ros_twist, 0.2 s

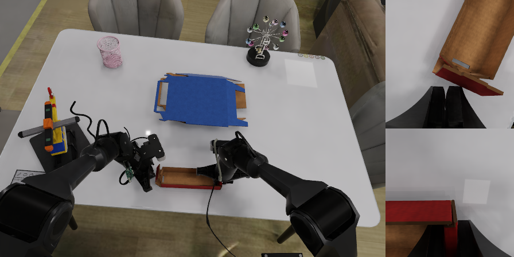R 291 -101 20, 0 -1 -100, 1 -100 1, 9. L 295 122 40, 5 -35 -93, -91 -39 10, 0. Camera 6 47 814, 51 -6 -86, 3 -100 9

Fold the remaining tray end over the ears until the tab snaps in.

right_twist: {linear: {x: 0.000, y: 0.000, z: 0.000}, angular: {x: 0.00, y: 0.00, z: 0.00}}
right_gripper: {position: 0.003}
left_twist: {linear: {x: -0.003, y: 0.011, z: 0.022}, angular: {x: 0.22, y: 0.39, z: 1.08}}
left_gripper: {position: 0.000}
